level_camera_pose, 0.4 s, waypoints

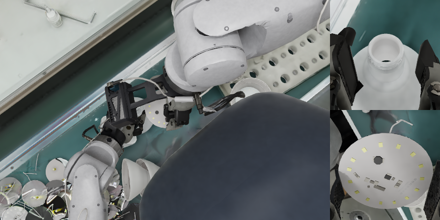R 3 649 110, -22 96 -20, -22 15 96, 77. L -81 952 165, 39 53 75, 88 2 -47, 50. Camera 1049, 0 99 16, 100 0 0
R501662277478596480478515596077 L480738291539553575588502453050

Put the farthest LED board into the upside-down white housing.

R501662277478596480478515596066 L480738292539553575588501453000
